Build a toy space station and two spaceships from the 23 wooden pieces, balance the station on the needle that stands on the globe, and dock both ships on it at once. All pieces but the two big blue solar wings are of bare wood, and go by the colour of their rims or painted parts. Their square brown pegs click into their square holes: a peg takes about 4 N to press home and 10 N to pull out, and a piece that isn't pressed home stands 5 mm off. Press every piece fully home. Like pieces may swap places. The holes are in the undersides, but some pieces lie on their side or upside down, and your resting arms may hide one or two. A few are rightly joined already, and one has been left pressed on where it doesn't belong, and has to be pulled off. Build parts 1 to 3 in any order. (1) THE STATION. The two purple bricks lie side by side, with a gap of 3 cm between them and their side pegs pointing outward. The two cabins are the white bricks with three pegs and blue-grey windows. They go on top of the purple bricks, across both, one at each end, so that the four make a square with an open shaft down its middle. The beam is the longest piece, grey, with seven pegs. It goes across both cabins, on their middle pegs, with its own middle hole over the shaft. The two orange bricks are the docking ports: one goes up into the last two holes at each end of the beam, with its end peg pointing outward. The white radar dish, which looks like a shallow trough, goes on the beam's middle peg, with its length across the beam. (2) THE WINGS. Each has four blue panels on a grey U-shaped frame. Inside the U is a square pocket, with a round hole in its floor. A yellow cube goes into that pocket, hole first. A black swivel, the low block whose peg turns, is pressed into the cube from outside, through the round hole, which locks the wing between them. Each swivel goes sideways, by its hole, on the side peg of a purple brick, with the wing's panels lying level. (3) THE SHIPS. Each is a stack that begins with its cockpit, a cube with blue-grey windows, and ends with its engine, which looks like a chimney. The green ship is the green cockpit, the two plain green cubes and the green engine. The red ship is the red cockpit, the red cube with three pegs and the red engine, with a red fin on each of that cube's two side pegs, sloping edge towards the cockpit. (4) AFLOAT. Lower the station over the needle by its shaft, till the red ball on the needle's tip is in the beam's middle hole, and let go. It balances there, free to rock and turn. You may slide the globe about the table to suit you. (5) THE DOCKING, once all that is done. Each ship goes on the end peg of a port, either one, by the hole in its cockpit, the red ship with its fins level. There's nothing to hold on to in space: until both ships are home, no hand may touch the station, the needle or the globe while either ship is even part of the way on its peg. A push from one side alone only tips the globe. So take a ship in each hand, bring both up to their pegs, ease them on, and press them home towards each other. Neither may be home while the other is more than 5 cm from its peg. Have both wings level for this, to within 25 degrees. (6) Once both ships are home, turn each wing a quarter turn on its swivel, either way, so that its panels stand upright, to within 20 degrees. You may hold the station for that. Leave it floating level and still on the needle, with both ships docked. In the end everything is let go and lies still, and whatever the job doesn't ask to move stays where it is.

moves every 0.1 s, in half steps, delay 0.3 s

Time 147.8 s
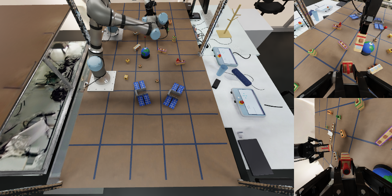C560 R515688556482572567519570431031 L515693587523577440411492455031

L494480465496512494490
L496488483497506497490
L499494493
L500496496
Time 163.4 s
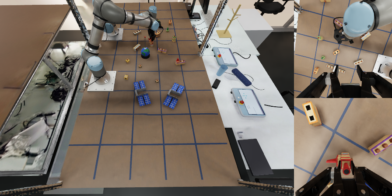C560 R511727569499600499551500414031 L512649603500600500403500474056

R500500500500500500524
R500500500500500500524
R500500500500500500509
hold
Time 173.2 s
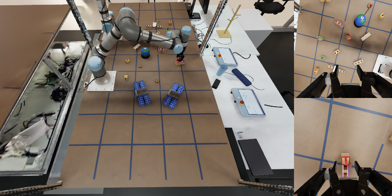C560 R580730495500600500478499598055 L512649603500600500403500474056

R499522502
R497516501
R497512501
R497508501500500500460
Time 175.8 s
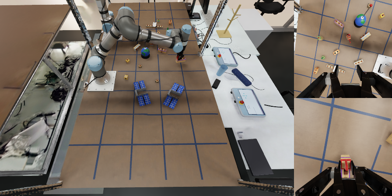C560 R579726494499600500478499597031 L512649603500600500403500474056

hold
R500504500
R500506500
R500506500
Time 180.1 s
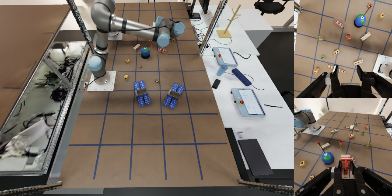C560 R537678508480569569596501527031 L512649603500600500403500474056

L512506483499500497500
L544522439491498492500
L587546370480496485500
L624572286467494481500
L607564309470496483500
L612578248460496482500
L580558306469498486500
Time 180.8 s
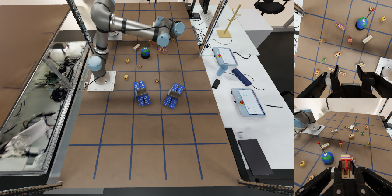C560 R537678508480569569596501527031 L517652597503600496404502474056

L578572246459498489500
L553554303468500493500
L546568249461500494500
L529572223456502496500
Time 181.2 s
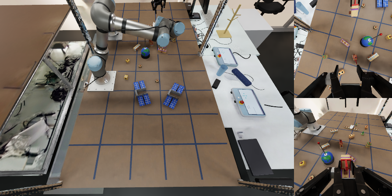C560 R537678508480569569596500527031 L530660571510598482404505471056

L518558272464502497500
L503556277465502500500
L494542323471502501500
L493530375480502502500
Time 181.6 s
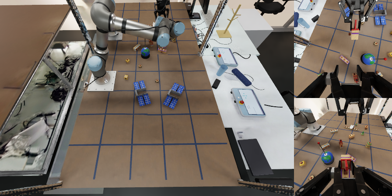C560 R537678508480569569596501527031 L536668542513593467404503471056

L493518421487502501500
L495510456493502501500
L499504478
L498502488
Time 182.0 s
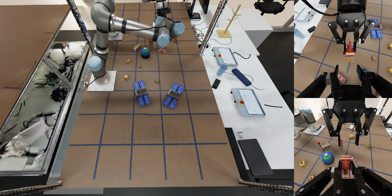C560 R537678508480569569596501527031 L536674520513589456404499471056

L501500494
L500500496
hold
hold
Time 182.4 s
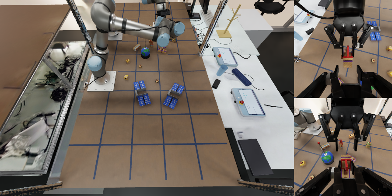C560 R537678508480569569596501527031 L536675516512588454404498472056

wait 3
L499504497
L500510491
L500512489
L500516489
L500518489
L500518491
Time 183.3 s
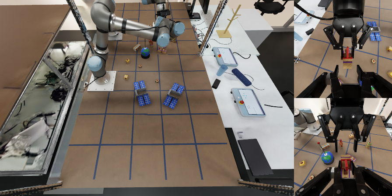C560 R537678508480569569596501527031 L536675515512588453404498472056

L500520491
L501518492
L501518494
L501516494
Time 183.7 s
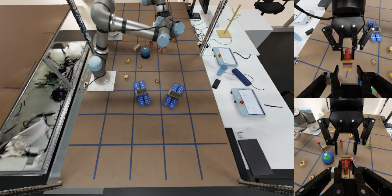C560 R537678508480569569596501527031 L536677514512588453404499472056

L501516494
L500514496
L500514496
L500512496
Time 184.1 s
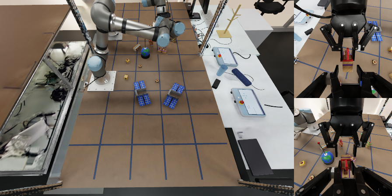C560 R537678508480569569596501527031 L536678513512588453404499472056

L500512496
L500512496
L499510497
L499510497
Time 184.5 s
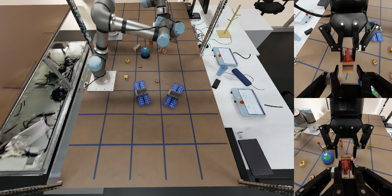C560 R537678508480569569596501527031 L537680512512588453404499472056

L499510497
L499510497
L499510497
L501510498
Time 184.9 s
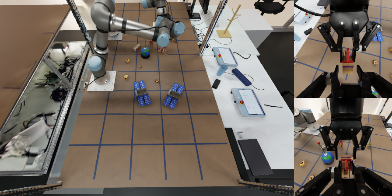C560 R537678508480569569596501527031 L537680511512588453404499472056

L501510498
L501510498
L499510497
L499508497
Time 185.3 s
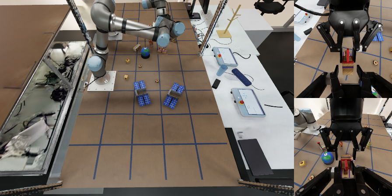C560 R537678508480569569596501527031 L537681511512588453404499472056

L498506499
L498504499
L498504499
hold
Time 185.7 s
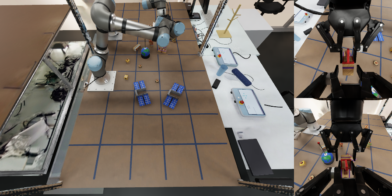C560 R537678508480569569596501527031 L537682511512588453404499472056

hold
hold
hold
hold
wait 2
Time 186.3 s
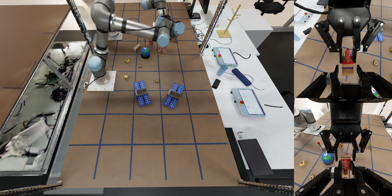C560 R537678508480569569596501527031 L537683511512588453404498472056

L502498501500500500460
L502498501500500500460
L502498501500500500460
L502498501
L502498501500500500460
L500498500500500500467
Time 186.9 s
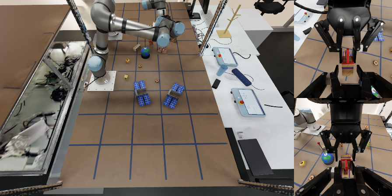C560 R537678508480569569596501527031 L537683511512588453404498472050

L500498500500500500468
L500498500500500500468
hold
hold
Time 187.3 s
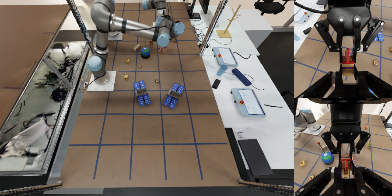C560 R537678508480569569596501527031 L537683511512588454404498472032

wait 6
L499502502
L498504504
L498506506
L497508507
L495510511
L497512512
L496514514
L495516515
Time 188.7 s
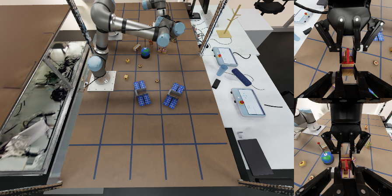C560 R537678508480569569596501527031 L537683511512588453404498472032

L495518515
L496514514
L496514514
L496514514
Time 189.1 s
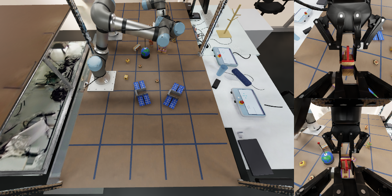C560 R537678508480569569596501527031 L536684512512588453404498472032

L494514513
L495512511
L495510511
L496510509
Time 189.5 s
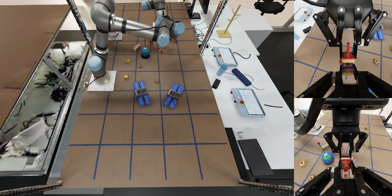C560 R537678508480569569596501527031 L536685513512588453404498472032

L496510509
L497510507
L497508507
L497508507
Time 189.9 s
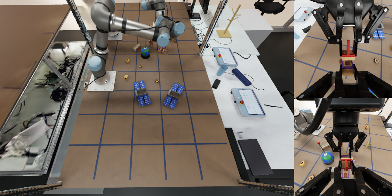C560 R537678508480569569596501527031 L536686514512588453404498472032

L497508507
L496508509
L496508509
L496508509
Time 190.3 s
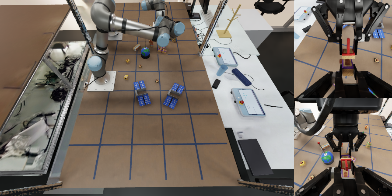C560 R537678508480569569596501527031 L536687515512588453404498472032

L497508507
L497510507
L498508506
L498506506
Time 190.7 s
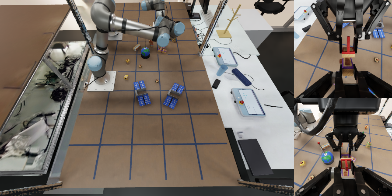C560 R537678508480569569596501527031 L535687516512588453404498472032

L497504503
L497504503
L497504503
L497504503
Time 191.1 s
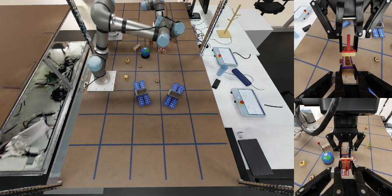C560 R537678508480569569596501527031 L535688516512588453404498472032

L499502502
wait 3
R504500451
R504500360
R500500315
R499498336
R496496383
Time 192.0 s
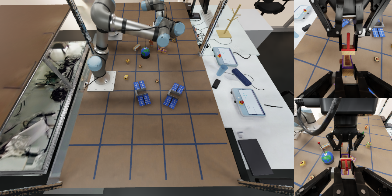C560 R537678506480569569596501527031 L535689517512588454404498472032

R496494433
R497496466
R498496484
R501496494
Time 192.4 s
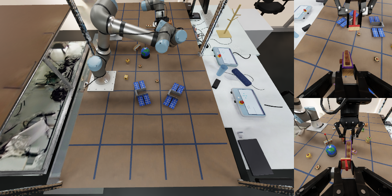C560 R537678487480569569596501527031 L535688517512588454404498472032

hold
R500498504
R501500507
R499502506
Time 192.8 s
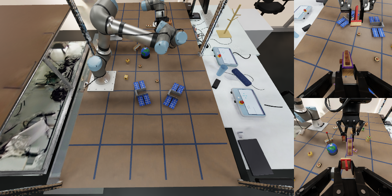C560 R537678484480569569596501527031 L535688517512588454404498472032

R499502506
R500502504
hold
hold
hold
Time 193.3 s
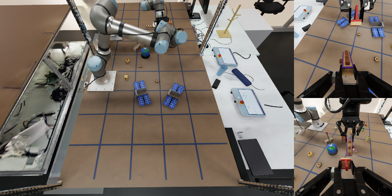C560 R537677484480569569596501527031 L535688517512588454404498472032

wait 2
L501502498
L502510496499506502490
L504522491498514506490
L505534483496522509490
L510546476494532513490
L511558470491540516490
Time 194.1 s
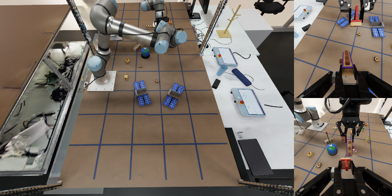C560 R537678484480569569596501527031 L535689517511588454404498472032

L513570464486548518490
L515578461479554519490
L518584458473556521490
L519586456467558521490
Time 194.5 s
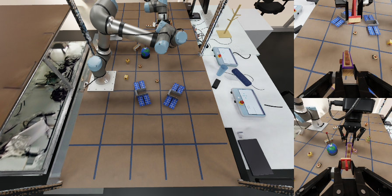C560 R537678484480569569596501527031 L536694514501587451401493484032

L522588455461556520490
L525588457454554519490
L529588458449550517490
L532586462443544515490
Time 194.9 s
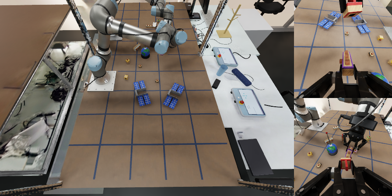C560 R537678484480569569596501527031 L538705509482581445402484509032

L536584463442538512490
L539582467441530509490
L541578470440524507490
L543574475443516506490
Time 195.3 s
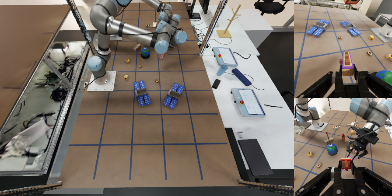C560 R537678484480569569596501527031 L541715504463567436408481534032

L544570480446512503490
L542566483451506503490
L541560487456502501490
L535552489463498499490
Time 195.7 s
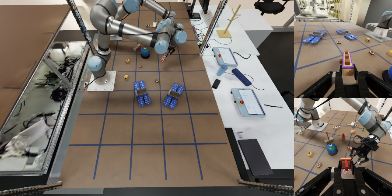C560 R537678484480569569596501527031 L545725500452548426413488548032

L529542493470498498490
L524530495479498498490
L516520498487498499490
L509510500492498499490
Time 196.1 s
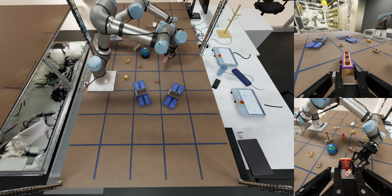C560 R537678484480569569596501527031 L550732498451533420414496551032

L506506501
L504502500
hold
hold
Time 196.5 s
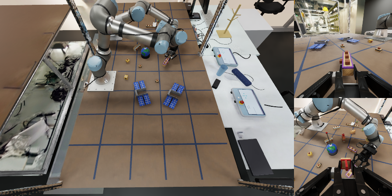C560 R537678484480569569596501527031 L552735497452528417414500551032

hold
hold
hold
hold
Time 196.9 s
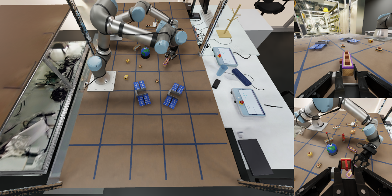C560 R537678484480569569596501527031 L552736497452527417413501550032

L492502503
L486504507
L486504507
L484502511
L484502511
L485502509
L484502511
L485502509
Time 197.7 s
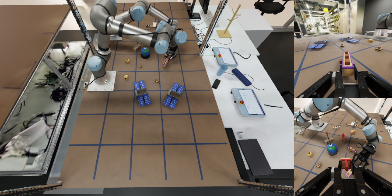C560 R537678484480569569596501527031 L551737498452527417413501550032

L485502509
L488502508
L488502508
L488502508498502499490
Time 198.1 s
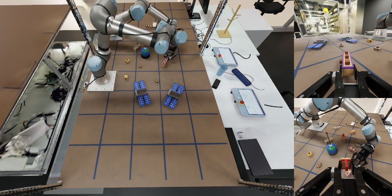C560 R537678484480569569596501527031 L549737499452527417413501550032

L489500506
L489500506
L491500507
L491502505
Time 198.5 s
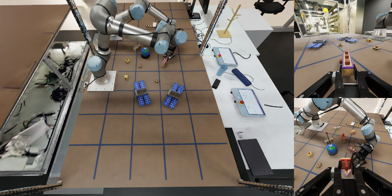C560 R537678484480569569596501527031 L548738500452527417413501550032

L494502504
L497504503
L499504502
L500504500
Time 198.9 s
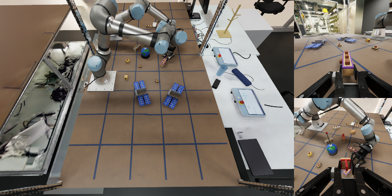C560 R537678484480569569596501527031 L546738501451527417414501551032

L500506500
L498508499
L498510499
L498508499
L498508499
L498506499
L497506501
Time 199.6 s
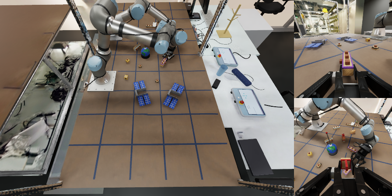C560 R537678484480569569596501527031 L546739501452527417414502551032

L497506501
L497506501
L498506499
L498504499
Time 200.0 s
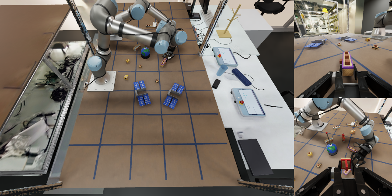C560 R537678484480569569596501527031 L546740501452527417414502551032

hold
hold
hold
hold
L500500500500500500523
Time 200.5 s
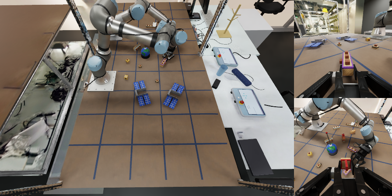C560 R537678484480569569596501527031 L546740501452527417414502551032

L500500500500500500523
L500500500500500500523
L500500500500500500523
L500500500500500500521
L500500500500500500506
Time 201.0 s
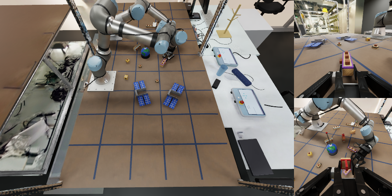C560 R537678484480569569596501527031 L546741501452527417414502551033

hold
hold
hold
hold
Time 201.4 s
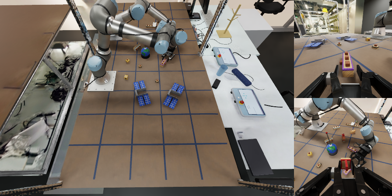C560 R537678484480569569596501527031 L546741501451527417414501551055

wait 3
L513480525
L527458549
L528458547500500500476
L524462539500500500476
L517472525500500500476
L510482513
L508488508498498499487
L505490504
